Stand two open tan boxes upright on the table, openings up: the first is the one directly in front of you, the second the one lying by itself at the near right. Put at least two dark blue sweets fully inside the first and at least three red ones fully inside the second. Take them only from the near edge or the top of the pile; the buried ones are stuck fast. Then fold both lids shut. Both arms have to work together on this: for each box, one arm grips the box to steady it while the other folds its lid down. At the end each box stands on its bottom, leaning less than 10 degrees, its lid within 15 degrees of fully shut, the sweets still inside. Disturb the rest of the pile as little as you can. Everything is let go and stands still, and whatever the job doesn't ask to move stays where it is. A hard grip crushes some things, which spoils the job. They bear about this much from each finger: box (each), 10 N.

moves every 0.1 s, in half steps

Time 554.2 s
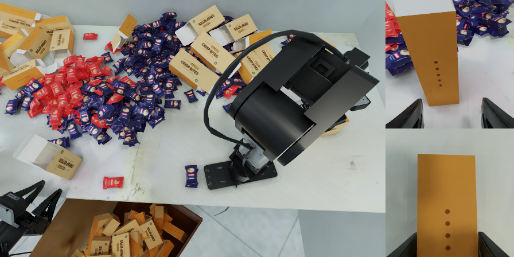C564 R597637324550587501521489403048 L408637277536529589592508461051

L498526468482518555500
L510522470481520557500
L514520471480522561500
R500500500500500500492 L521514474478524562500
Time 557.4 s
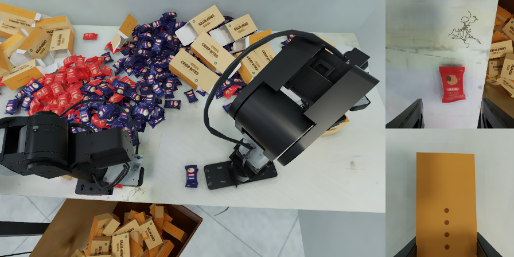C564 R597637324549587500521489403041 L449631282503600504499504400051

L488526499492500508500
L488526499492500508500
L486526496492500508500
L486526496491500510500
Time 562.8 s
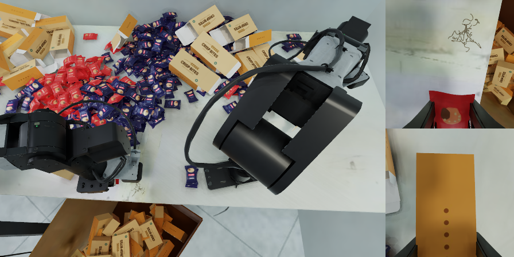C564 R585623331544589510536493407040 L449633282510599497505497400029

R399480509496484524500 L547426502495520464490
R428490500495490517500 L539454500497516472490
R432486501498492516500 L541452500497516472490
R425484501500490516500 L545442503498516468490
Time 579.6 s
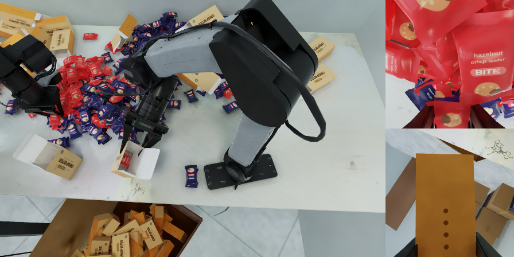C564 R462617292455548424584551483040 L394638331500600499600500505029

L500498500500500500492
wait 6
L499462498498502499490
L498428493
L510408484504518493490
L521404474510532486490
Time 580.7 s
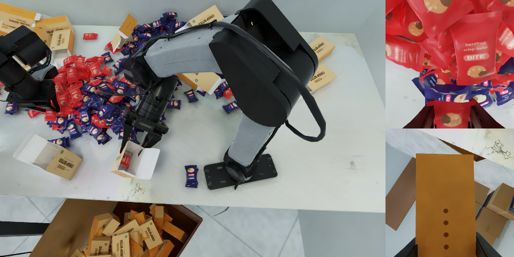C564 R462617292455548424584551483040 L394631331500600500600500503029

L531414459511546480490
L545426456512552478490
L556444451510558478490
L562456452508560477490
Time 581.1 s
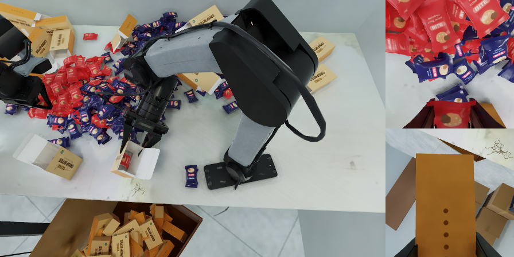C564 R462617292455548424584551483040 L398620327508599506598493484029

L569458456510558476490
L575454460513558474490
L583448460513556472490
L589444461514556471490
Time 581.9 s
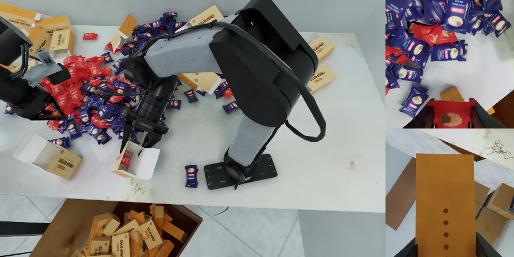C564 R462617292455548424584551483040 L418610316528596504576480438029

L586438473516538469490
L579444473515536473490
L587442469516538471490
L589440467516540469490
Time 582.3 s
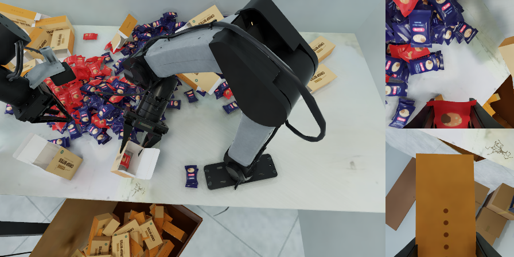C564 R462617292455548424584551483040 L427604312537593505564478426029

L582448472514536471490
L585450466516538471490
L588448463516542471490
L580454469513536472490
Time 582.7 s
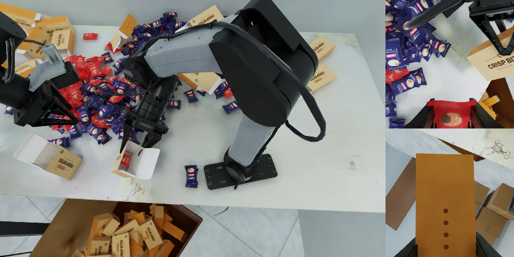C564 R462617292455548424584551483040 L436598307547588504549477416029

L584454464516540471490
L585456460516544469490
L593452454519550468490
L598448449520554464490
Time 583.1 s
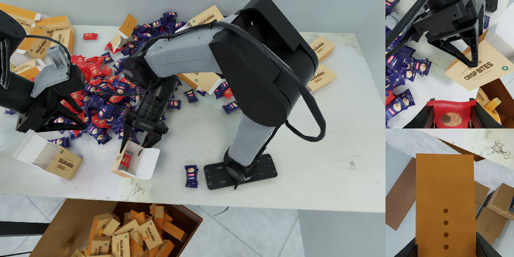C564 R462617292455548424584551483040 L445593301555583500532479407029

L594450450522556464490
L589454451522556464490
L589458451522558464490
L587462450522558464490
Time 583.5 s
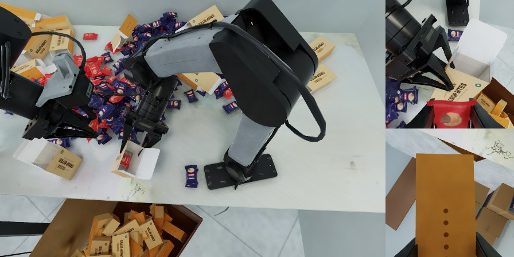C564 R462617292455548424584551483040 L455589296563577493507485401029

L588468448522558464490
L588472448522558464490
L589478451520554464490
L586484456517550465490
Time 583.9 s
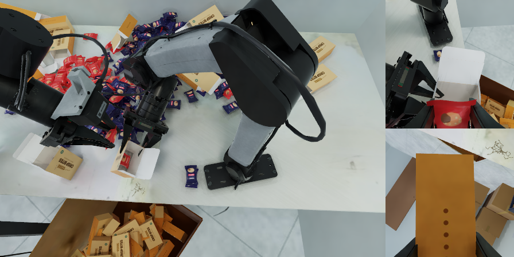C564 R462617292455548424584551483040 L465589290568571484483494402029

L576488462515542467490
L562494469511532474490
L548496473506522479490
L540498475505516483490
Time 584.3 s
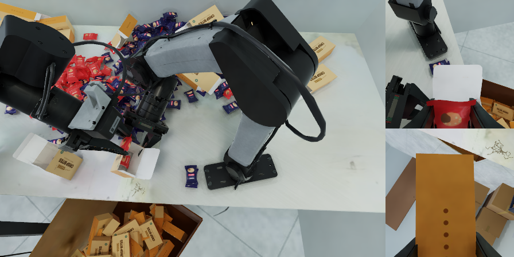C564 R462617292455548424584551483040 L471591288570568479473498404029

L537498479502514484490
L532506479501512488490
L530514479498512491490
L528520478498510493490
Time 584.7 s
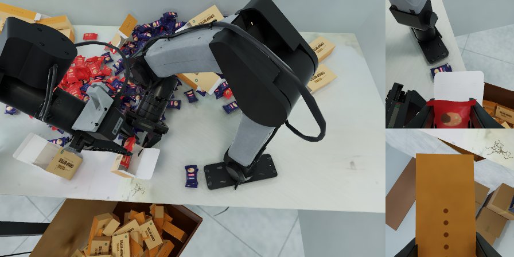C564 R462617292455548424584551483040 L473591288571567479472500404029

L527522476498510493490
L524516477498510491490
L524508479500510492490
L523500481501510490490
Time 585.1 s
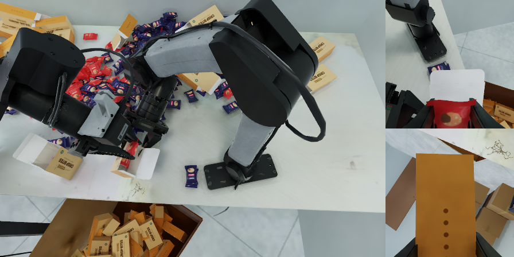C564 R462617292455548424584551483040 L473594287570568479472499404029

L523496483501510490490
L523496483501510490490
L523496483499508489490
L521496485500508492490
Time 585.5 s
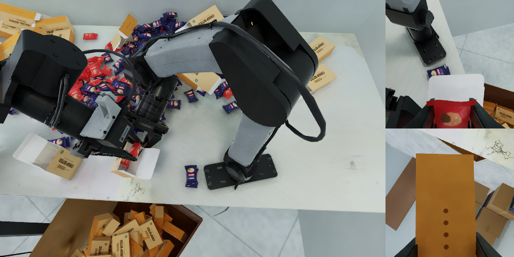C564 R462617292455548424584551483040 L474594286571567478471499404029

L513496489500506494490
L505498495
L502496499
hold
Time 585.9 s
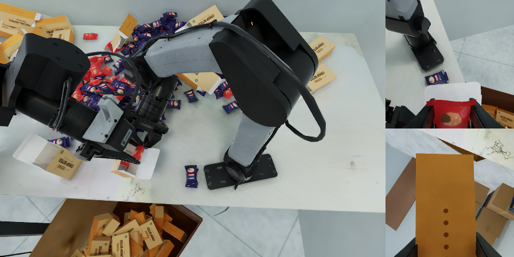C564 R462617292455548424584551483040 L476594285572565476468500405029

hold
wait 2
L490524506
L485548509503500503490
L468566510507500520490
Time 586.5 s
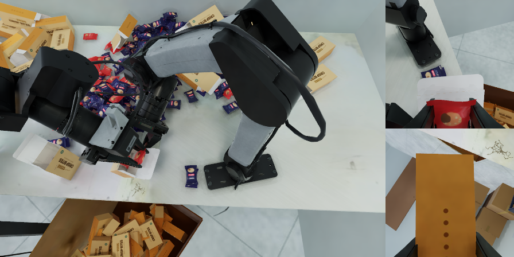C564 R462617292455548424584551483040 L476599284571566475467498406029

L459552508513500530490
L474520514516498527490
L485518517514498524490
L490518516510496519490
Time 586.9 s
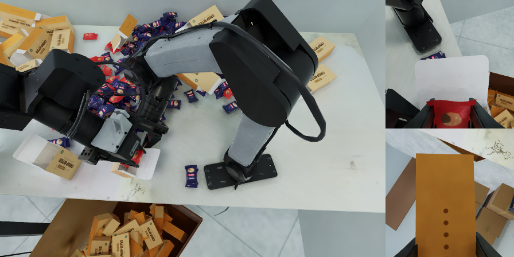C564 R462617292455548424584551483040 L473603286564574477466500406029

L485520509506496516490
L482516504505496514490
L489508503504498509490
L491506504504498507517
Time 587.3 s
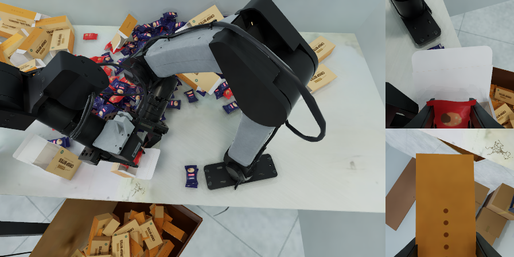C564 R462617292455548424584551483040 L472605286560577478467499406030

L493504504505498505517
L495504503503498505513
L497502505
L498500506
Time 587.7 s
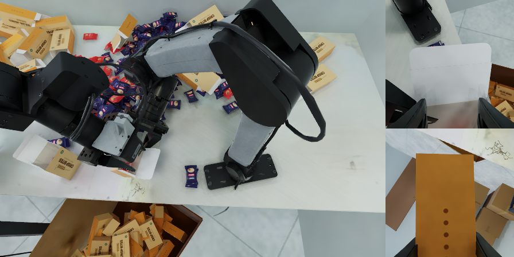C564 R462617292455548424584551483040 L471605286559578479467500406045

L499502504
hold
hold
L477480502499502504500
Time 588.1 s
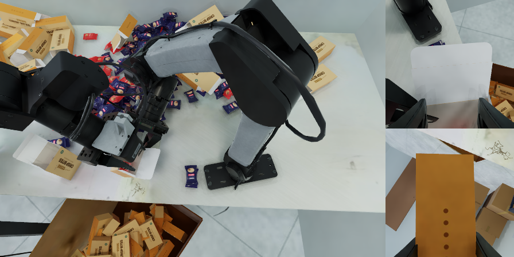C564 R462617292455548424584551483040 L471605286559578480467500406045

L454458502500504508500
L432440513509512506500
L416430530519516505500
L404448543527520507500
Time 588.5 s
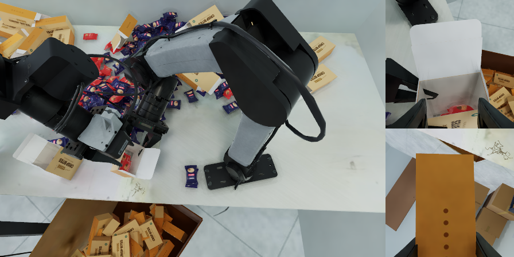C564 R462617292455548424584551483040 L464602289553582480462502407045

L401454548533524507500
L418462537530524504500
L420482537529524508506
L419500541526524511506
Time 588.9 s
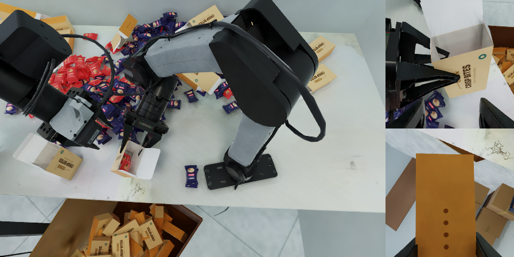C564 R462617292455548424584551483040 L453599297548587487452513413049

L421506543526522513500
L420506552524520512500
L420502554524520512500
L423500550522520512500
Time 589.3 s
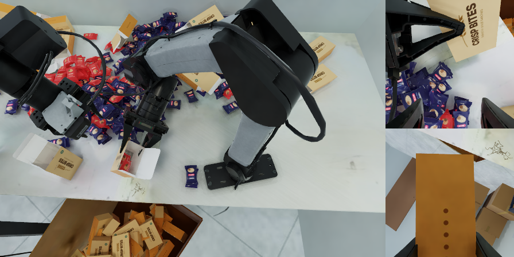C564 R462617292455548424584551483040 L443604306540591492443518420050

L422502552521520514500
L424504555521520514500
L426506553519520513500
L426510555519520515500
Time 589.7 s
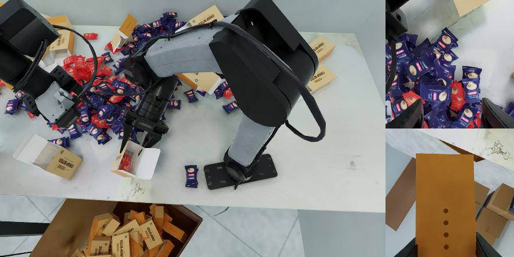C564 R462617292455548424584551483040 L434606316534594499436522427050

L425512557518520517500
L428512556518520519500
L427518557517522521500
L429522558517524523500
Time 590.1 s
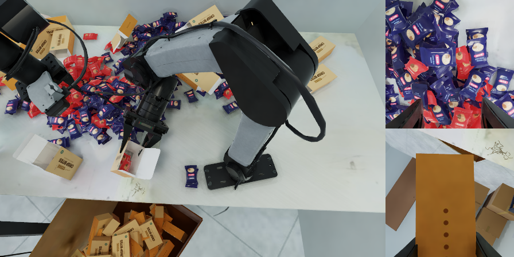C564 R462617292455548424584551483040 L424608327527596506428524435050

L436526556515522522500
L440526555515522522500
L449520553515520521500
L456514549514518516500
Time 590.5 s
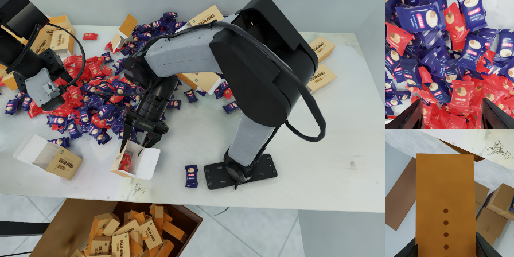C564 R462617292455548424584551483040 L416612336517598512420521445050

L465508538511514513500
L475514526508508510500
L481518518504504507500
L484522512
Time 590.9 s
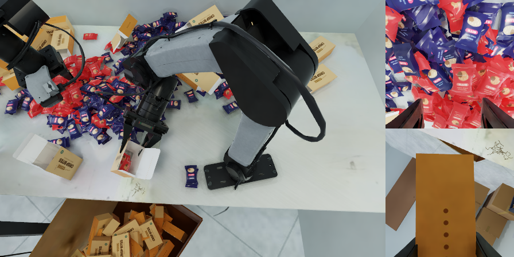C564 R462617292455548424584551483040 L414613340514598516416520450050

L483528508
L481532503497500505500
L483530502495500505500
L483528502495500505500
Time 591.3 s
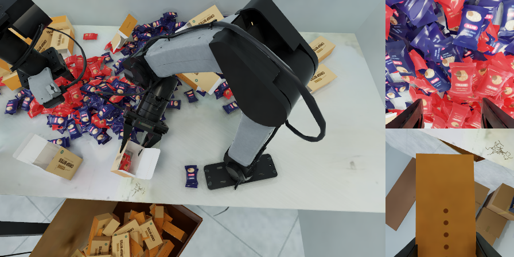C564 R462617292455548424584551483040 L413616342513598517415520451050

L483526502495498505500
L484524500495498505500
L485520496495498505500
L487518495495498503500
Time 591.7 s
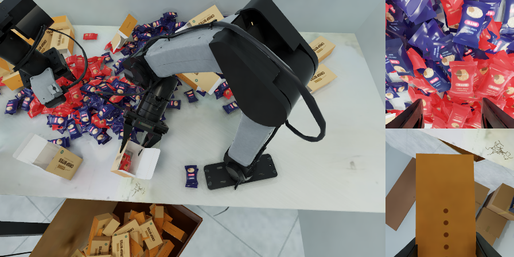C564 R462617292455548424584551483040 L412617343513598517415519451050

L487516493495498503500
L487514493495498503500
L487510493495498503500
L489506495
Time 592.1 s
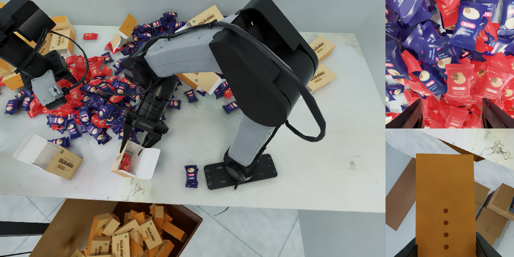C564 R462617292455548424584551483040 L412619342511598516415518450050

L491502496
L495500497
L497498495
L499496496
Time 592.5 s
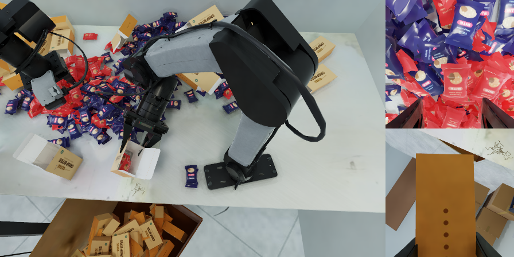C564 R462617292455548424584551483040 L411620342511598515415517450050

L499496496
L499496496
L499496498
L501496498
L501496498
L501496498
L502496499
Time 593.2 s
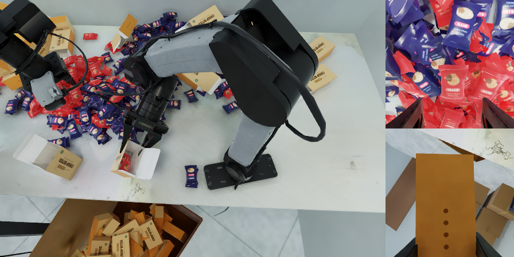C564 R462617292455548424584551483040 L410620342510598514415516449050

L502494501
L502494501
L502494501
L502494501
L502494501
L502494501
L502494501
L502494501
hold
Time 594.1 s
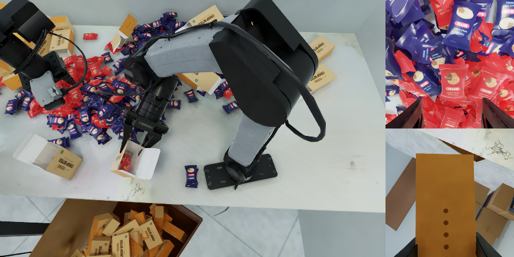C564 R462617292455548424584551483040 L410619342510598515415516450050

hold
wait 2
R510508503493510488500 L508522510502500499500
R518516503485518478500 L511546520505502495500
R527522501480526466500 L510564517
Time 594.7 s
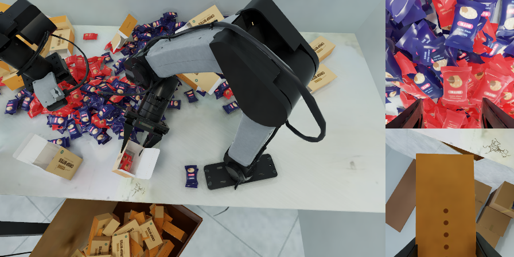C564 R463618292455547424586546478040 L411623342511598515415517450050

R533528500477530461500 L507568514502502499500
R533528500476532459500 L507550514502500501500
R532532502476532457500 L505540514
R532534502476532457500 L502536509
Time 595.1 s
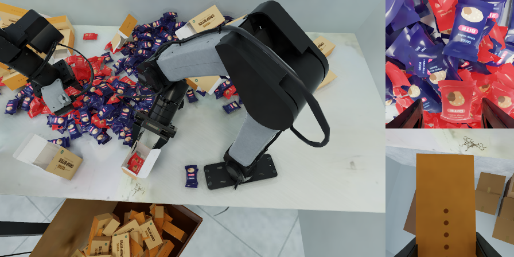C564 R468620292453547426588529462040 L412627343512598516415519451050

R532536504477534455500 L497536503
R530542504480530460500 L497528505
R528550505481528462500 L497524503
R520552503490518475500 L497524503
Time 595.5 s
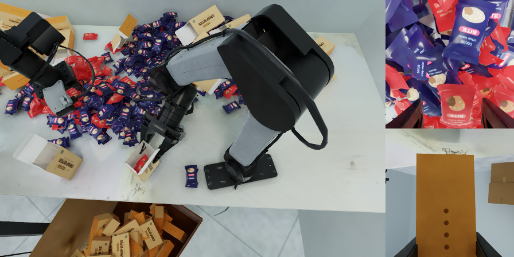C564 R472625292449547428584507446040 L412629343513598517415519451050

R512554503496508482500 L496524501495500505500
R510552501499502487500 L496524501495500505500
R513554497497502487500 L496524501495500505500
R516544494497502487500 L498518501497500503470
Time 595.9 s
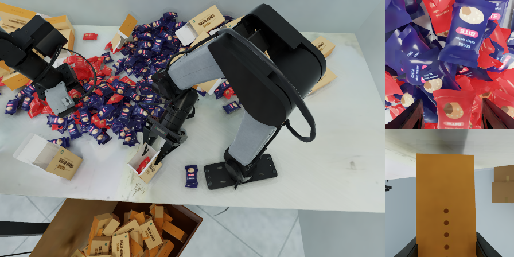C564 R472630293449547428583503444040 L411631343511598515415517450044

R514534495499502489500 L499508502499500502470
R511526499501500490500 L499498502500500500483
R511524499501500490500 L499498502500500500492
R513522497499500489500 L499498502500500500492
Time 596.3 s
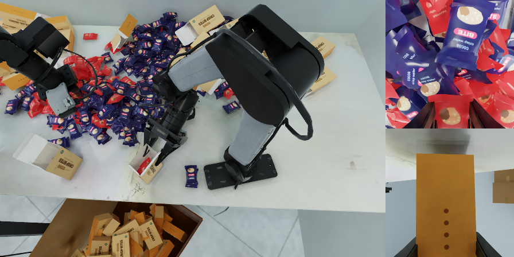C564 R472631293449547428583503444040 L411632343511598515415517450029

R513522497499500489500 L500498500500500500492
R511518497499500489500
R509512498500500494500
R504506499 L498470493
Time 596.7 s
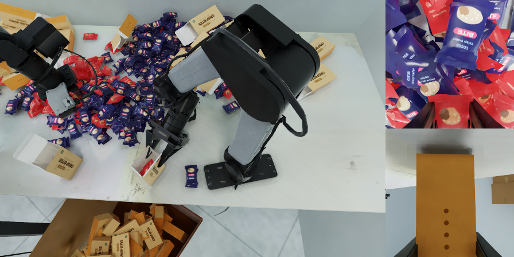C564 R473633292451549428583500444040 L411632343511598514415517450029

L494440484496500499490
L494438482
L513430474492496483490
L532430463485492469490
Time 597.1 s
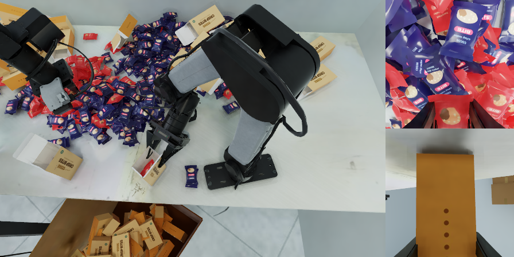C564 R474633292451549428583500444040 L412627342512599511415516449029

L553422456481488456490
L568414454479484447490
L577414450475484444490
L582416447474484442490
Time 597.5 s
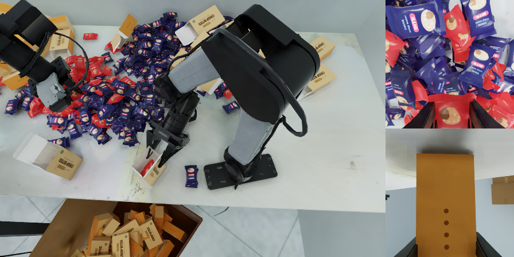C564 R474633292451549428583500444040 L419621336530595501423525441029

L587420444473486443490
L589422443471488443490
L587428436469490446490
L588436430466492448490
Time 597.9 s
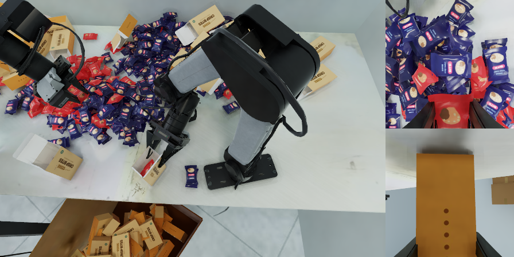C564 R474633292451549428583500444040 L429614330551586491434532432029

L587438428463494451490
L587436428463496451490
L586434431463498451490
L584436433461500451490
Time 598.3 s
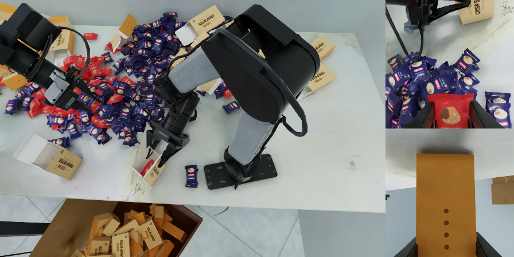C564 R474633292451549428583500444040 L439612323564575480441529424029

L581434436461502451490
L578434440461504453490
L575432441458506454490
L573432443458508454490
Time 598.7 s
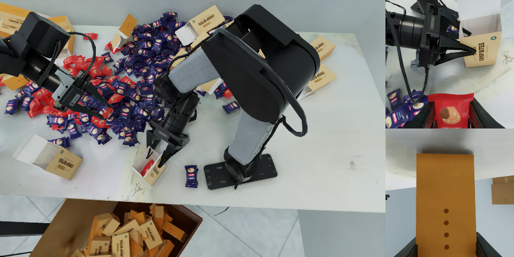C564 R474633292451549428583500444040 L450608315577554467448524418029

L567440441455512457490
L563448440454516461490
L562452438455520466490
L558462435454524471490
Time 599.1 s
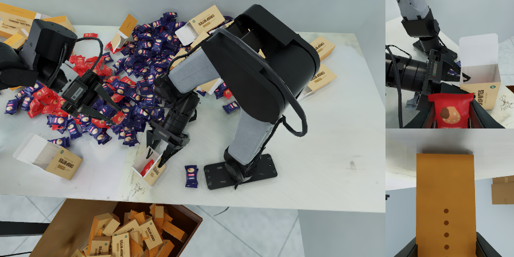C564 R474633292451549428583500444040 L460602308583533454448515416029

L552474429456526478490
L546480427459528481490
L541488430467526485490
L536492439476522488490
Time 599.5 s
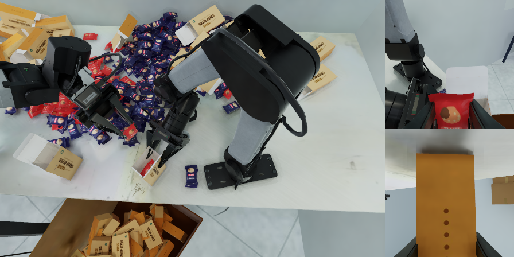C564 R474633292451549428583500444040 L467602300579518442440502420029

L528496449484516492490
L521500458491512494490
L515504465495508495490
L512508470497506495490
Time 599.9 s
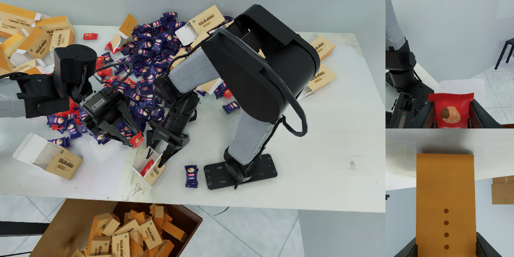C564 R474633292451549428583500444040 L471602295577514438437499422029

L509512471499506498490
L511514474499506498490
L511514474
L513514472
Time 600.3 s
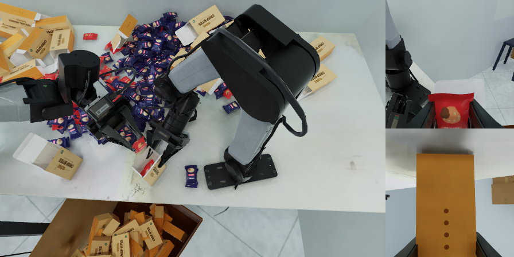C564 R474633292451549428583500444040 L472604294576513437436498423029

L510510476
L507508479
L504506485
L504506486
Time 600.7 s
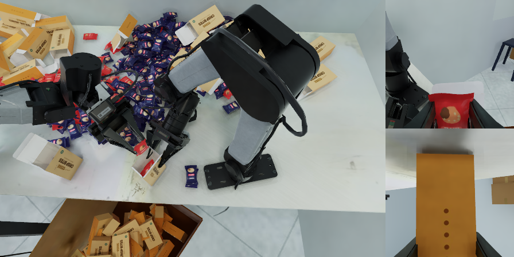C564 R474633292451549428583500444040 L473605292576513436436498423029

L504506486
L503506488
L502502492
hold
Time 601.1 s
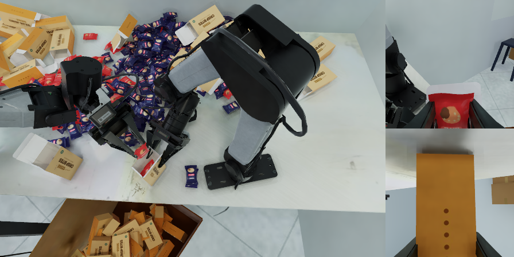C564 R474633292451549428583500444040 L473605290575512435435499424029

hold
hold
hold
L502530501500498506490
L502560501499498510490
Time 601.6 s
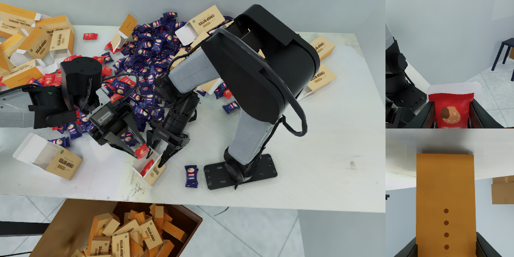C564 R474633292451549428583500444040 L473606291576512436435499424029

L502558499499498510490
L493570494507500522490
L488568491517502531490
L497540495523504524490
